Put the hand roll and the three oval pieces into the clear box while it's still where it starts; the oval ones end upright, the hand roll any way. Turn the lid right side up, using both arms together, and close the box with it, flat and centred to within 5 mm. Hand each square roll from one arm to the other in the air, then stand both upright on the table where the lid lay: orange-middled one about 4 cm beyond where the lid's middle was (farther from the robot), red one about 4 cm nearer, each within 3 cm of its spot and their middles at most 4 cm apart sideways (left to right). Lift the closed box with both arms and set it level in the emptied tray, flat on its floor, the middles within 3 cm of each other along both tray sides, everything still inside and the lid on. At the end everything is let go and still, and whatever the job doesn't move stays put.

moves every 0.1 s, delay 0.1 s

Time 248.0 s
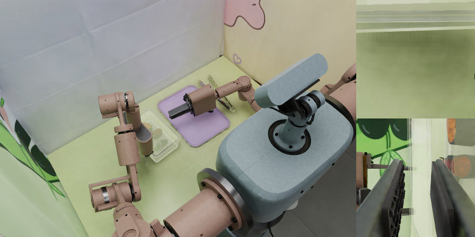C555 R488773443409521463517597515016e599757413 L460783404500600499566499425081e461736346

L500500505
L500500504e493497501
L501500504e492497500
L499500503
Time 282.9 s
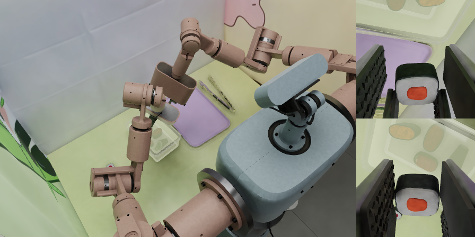C555 R480751436470595500587528458029e566704450 L477752429493589545413472541029e460731351

L500500500500500500494
L500500500500500500495
L500500500500500500495
L500500500500500500505
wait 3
R501500500500500500518
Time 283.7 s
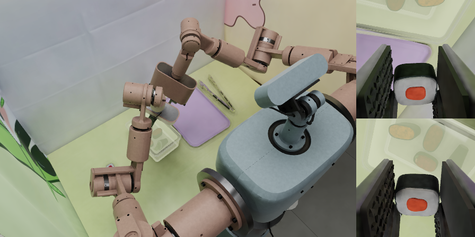C555 R480751436470595500587528458029e566704450 L477752429493589545413472541029e460731351

R501499500500500500518
R502494503500500500508
R503490506
R504488507
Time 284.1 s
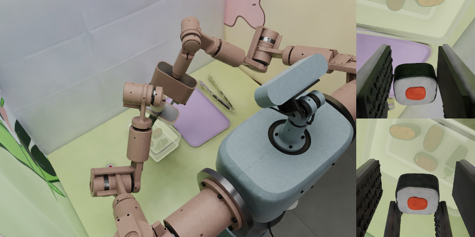C555 R481749437469595500586528458046e566703451 L477752429493589545413472541029e460731351

R503491505e502490508
R501496503e502492506
R500498502
hold
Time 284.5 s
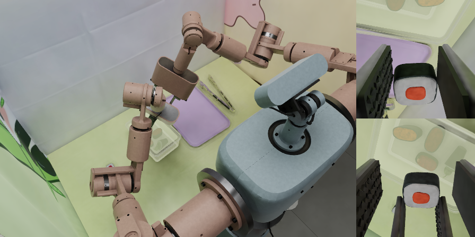C555 R482746438469595500587528459046e567701453 L477752429493589545413472541029e461731351

hold
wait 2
L493502502500495498500e501503498
L473510506501483492500e503509493
L446523507501469486500e504516486
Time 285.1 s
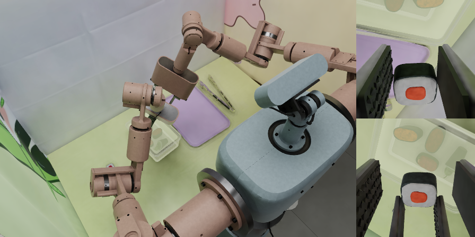C555 R482746438469595500587528459046e567701453 L474753430493589545409476533029e461733349

L421542497499458483500e506522480
L407561479496452483500e507524477
L406577458492451485500e508524475
L418581444490456489500e507521476
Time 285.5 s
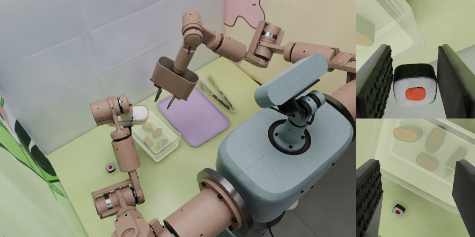C555 R482746438469595500587528459046e567701453 L438775424486593535405498468029e464740342

L440571442490466492500e505517479
L466547457493479495500e503510487
L487520481496492498500e501504495
L497505496
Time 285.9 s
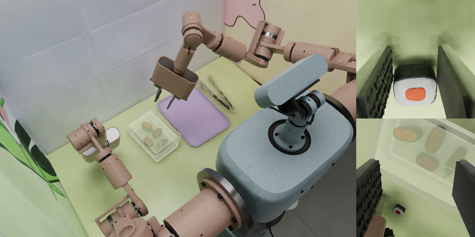C555 R482746438469595500587528459046e567701453 L421796406484597520421500438028e465745335

hold
hold
hold
L500499500500500500518
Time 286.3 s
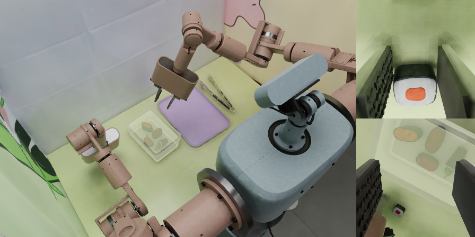C555 R482746438469595500587528459046e567701453 L421796406484597520421500438028e465745336

L500498500500500500518
L500493500500500500508
L500488500
L500485500
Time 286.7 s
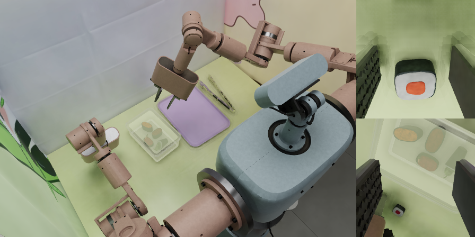C555 R482746438469595500587528459046e567701453 L421793406485597520421500438045e464745336

L500486501e491497501
L500492501e492499499
L498497500
hold
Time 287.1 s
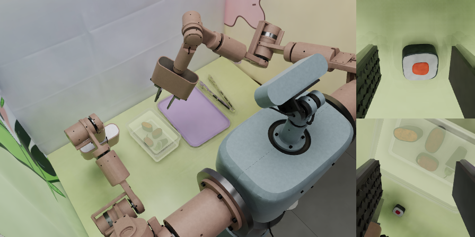C555 R482746438469595500587528459046e567700453 L421790407485597520421500439045e463744337

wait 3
R499501501501499500500e500500500
R495501505504497502500e501499502
R489502509507494504500e502497504
R484502513511491505500e503495505
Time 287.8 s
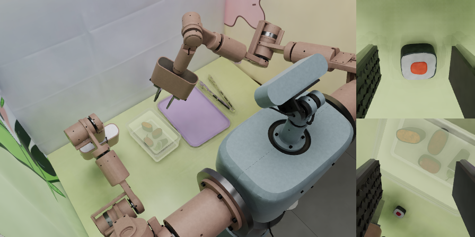C555 R479747440467594503587532464046e567700454 L421790407485597520421500439045e462744337

R480501517515489506500e503493506
R476501519518486507500e505492508
R474500521521483508500e506490510
R472499522523480508500e508489512
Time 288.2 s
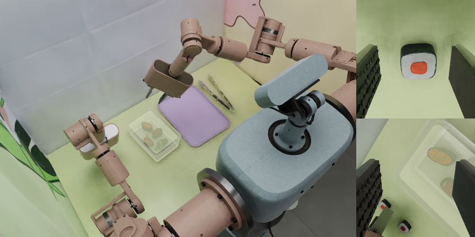C555 R470748447455587518588547492046e569697457 L421790407485597520421500439045e462744337

R472498521526477508500e508487513
R473498519528476507500e509486513
R476498516529473505500e509484513
R479500512530471504500e510482514
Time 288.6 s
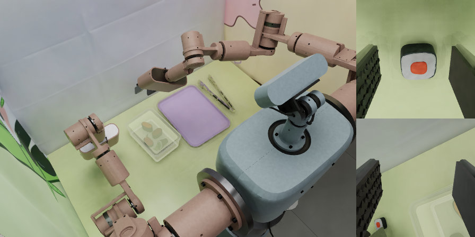C555 R458747454438572530576549543046e572691462 L421790407485597520421500439045e462744337

R484503509530470503500e511481514
R489506506531469501500e512480514
R496511503530469499500e512478513
R504516501529468497500e512477513
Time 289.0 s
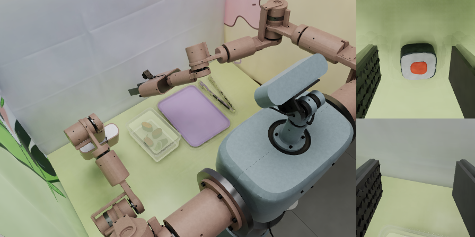C555 R453750456423558526545521587046e577683467 L421790407485597520421500439045e462744337

R512520501528468496500e513477513
R520525501526470495500e513477511
R528528502524471494500e513477510
R534529503521472493500e513477509
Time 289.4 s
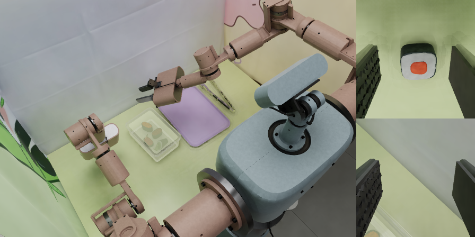C555 R460760455418556511501482598046e582674472 L421790407485597520421500439045e462744337

R539529506519473492500e513478508
R542528507517476492500e512479506
R543525508514479492500e510481505
R542522507512481493500e509483504
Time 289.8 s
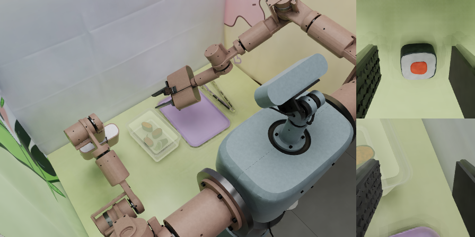C555 R477771457423564496463460584046e586666475 L421790407485597520421500439045e462744337

R538518509508485494500e508485503
R532514507507487494500e507488502
R524509506505491496500e505491502
R514505503502496498500e504496502
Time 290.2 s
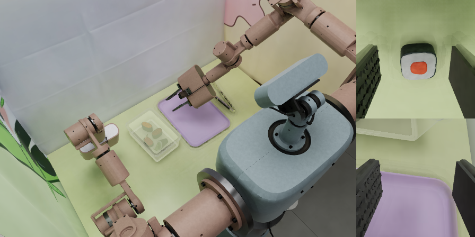C555 R490777460430570489446456572046e589661476 L421790407485597520421500439045e462744337

R506502502e502498501
hold
hold
hold
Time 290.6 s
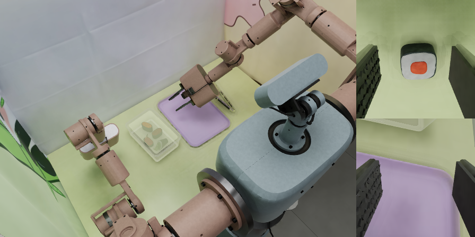C555 R492778460430571489445456571046e589661476 L421790407485597520421500439045e462744337

hold
R499502499499499499500e497500498
R497506496496499498500e492503496
R493511491493499497500e487508494
R492516487490498496500e482512491
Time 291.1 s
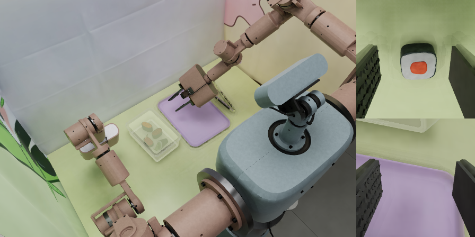C555 R490779459432571485444462573046e586662474 L421790407485597520421500439045e462744337

R492519482488497494500e477515487
R492519480486497491500e475516484
R494517477487496490500e474517483
R496514476489495490500e476516482
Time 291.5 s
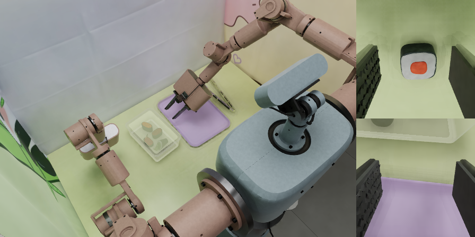C555 R487786452441574468438483576046e578667469 L421790407485597520421500439045e462744337

R498510477490496490500e478515482
R500507480492496491500e481513484
R500505484494497492500e486510487
R500503489497498495500e491507491
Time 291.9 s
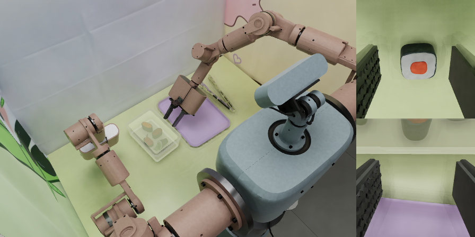C555 R487789444453576456434502575046e571672463 L421790407485597520421500439045e462744337

R500501495e496503496
hold
hold
hold
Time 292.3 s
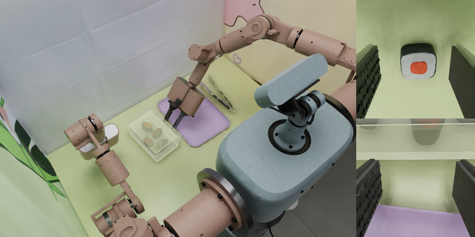C555 R487789443454577455433503574046e569673462 L421789407485597520421500439045e462744337

hold
L502500500500501500500e501501499
L506500501500506499500e501501499
L511500502500513498500e502500500
L515500503500517497500e502499501
L519499504500521496500e502498502
L522498504501524496500e502498503
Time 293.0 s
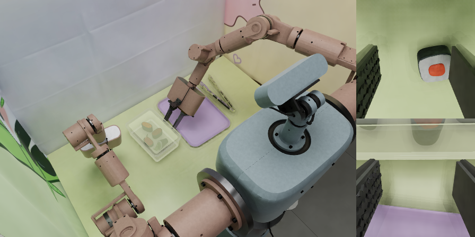C555 R487789443454577455433503574046e569673462 L426789408493597522408502461045e463744337

L522496505502524496500e502498502
L521496505503524497500e502498502
L520495505503522497500e502498502
L517496503503519497500e501498502
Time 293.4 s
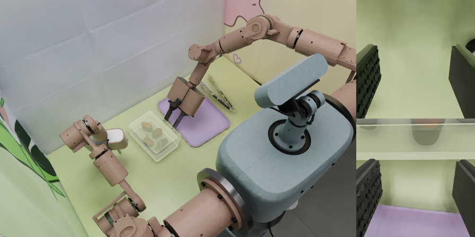C555 R487789443454577455433503574046e569673462 L435788410506597525400507496045e463743338

L513496502503514498500e501499501
L508498502502508499500e501500501
L504499501501503500500e501500501
hold
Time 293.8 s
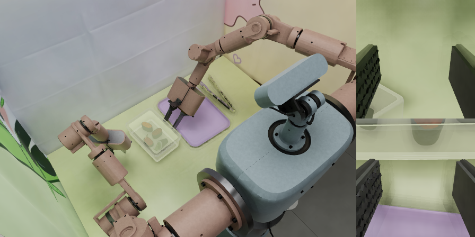C555 R487789443454577455433503574046e569673462 L439787411511596527401509511045e464743338

hold
hold
hold
L501501500500502500500e499499500
L505502501501507499500e500500500
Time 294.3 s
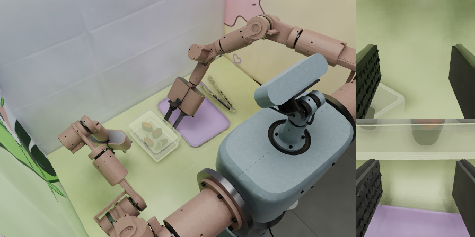C555 R487789443454577455433503574046e569673462 L439787411511596527401508511045e464743338

L510503502503512499500e502501499
L515505503505517498500e504502498
L518506504506521498500e504503497
L520506504508523498500e504503497
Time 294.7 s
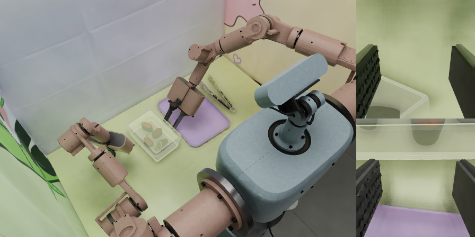C555 R487789443454577455433503574046e569673462 L444788412520594529407509536045e465743338

L520505504509523498500e505504496
L520504504510522499500e505504497
L519503504510520499500e505503497
L516503503508517499500e504503498
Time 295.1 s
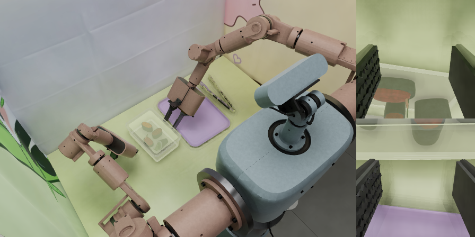C555 R487789443454577455433503574046e569673462 L452790413532589533424502565045e467744337

L512502502506512499500e503502498
L507501501504507499500e502501498
L503501500502503500500e501501499
hold
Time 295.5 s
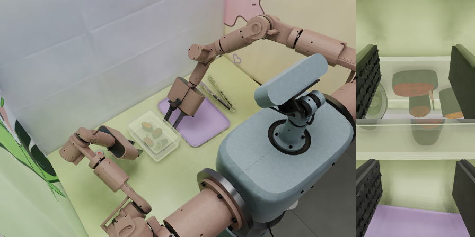C555 R487789443454577455433503574046e569673461 L456790414537586535433499574045e468745336

hold
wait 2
R497500497 L504499504
R494499494 L506499506
R495499495 L505499505
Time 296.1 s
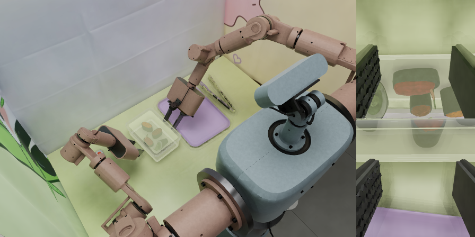C555 R486789441455577455433503574046e569673461 L457790415537586535433499574045e468745336

R495500496 L505499504
R495499496 L505499505e495501498
R496499496 L503499503e493502497
R498497497e504502504 L501497501
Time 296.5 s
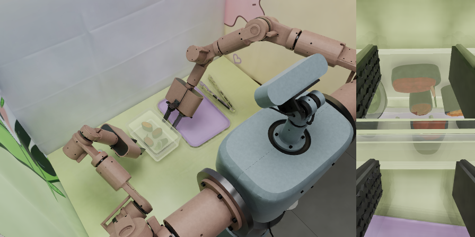C555 R485790441455578456432503574046e568673460 L458790416536587535432499574045e468745337

R499495498e505500505 L502495501
R498490499 L502490501
R498486499 L502486502
R499484499 L501484502e491497501
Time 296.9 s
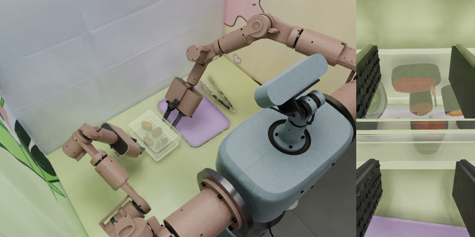C555 R485787441455578456432503574046e569672461 L458788416536587534432499574045e466745337

R499484499 L501484502e490498501
R498490498 L501490501
R498496498e504500504 L501496501
R499498498e504502504 L502499501
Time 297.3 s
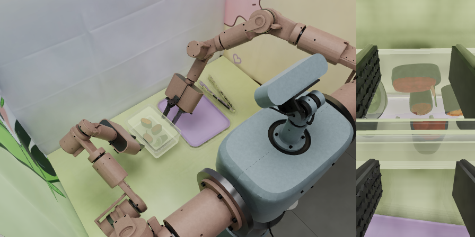C555 R485783442455578456432502573046e570668461 L458784416536587534432499574045e464744337

R499498498 L502499501
R499499498 L502499501
R499499498 L502498501
R499499498 L502498501
R499499498 L502499501
R499499498 L502499501
R499499498 L502499501
R498499498 L502499501
R499500498 L501499501
R499499498 L502499501
R499499498 L502499501
R503499502 L506499505
R508499505500500499500 L511499509
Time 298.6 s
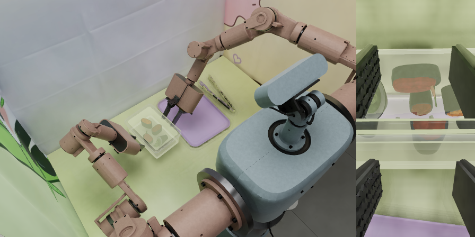C555 R486783442455578456432502573046e571668463 L458784416536587534432499574045e465744337

R511499507 L514499510
R510499507501500499500 L514498510
R510499508 L514498511
R507499505 L511499508e497500499
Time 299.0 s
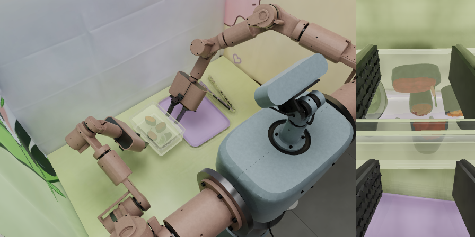C555 R490783445457579457432503574046e573667465 L463784420536587534432499574045e467743339

R508499505500501499500 L511499508e495501498
R509499506 L511499509
R510499507501500499500e510498509 L513498510501500499500
R510499507e511498509 L514498510
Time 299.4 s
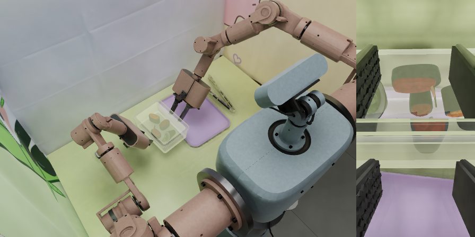C555 R495783449458580458433503574046e575665467 L467784423536587535432499574045e467743339

R510498507500500499500 L514499510
R507499505 L511499508
R507499505500500499500 L511499508e495500500
R509499506 L512498509e494499500
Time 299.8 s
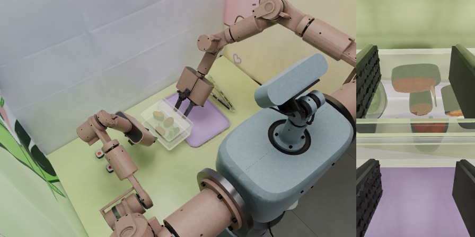C555 R499783452459581459432503573046e578664469 L471784426536586535432499573045e469742341

R511499507501500499500 L512498510
R511499507 L513499510
R510499507 L514499510501500499500
R507499505500501499500 L511498508
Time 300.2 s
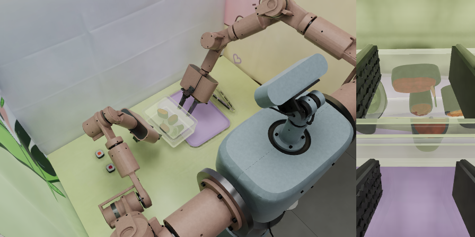C555 R503783455460582460432503574046e581662470 L475784430537586535432499574045e468741341

R507499505 L511498508e496499501
R509499506501500499500 L512498510e495498502
R511499507 L512499510
R510498507e509497506 L513498510
